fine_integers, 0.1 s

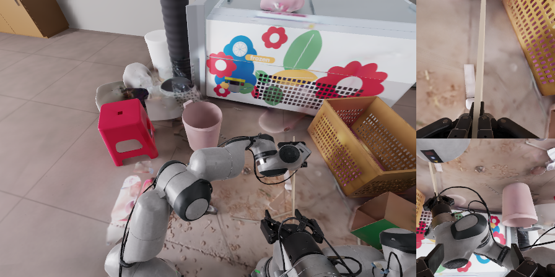R 136 -191 539, 85 -1 -53, 0 100 -1, 89. L 451 -421 278, 34 -45 -82, -27 -89 37, 6. Camera -46 35 1117, 64 0 -77, -1 -100 0
13638,-19058,53913,9,21297,-80,8920,45125,-42106,27837,26338,-2609,5615,640

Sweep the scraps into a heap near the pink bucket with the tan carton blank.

13639,-19058,53915,9,21298,-79,8920,46026,-40108,25548,26089,-2260,5498,2
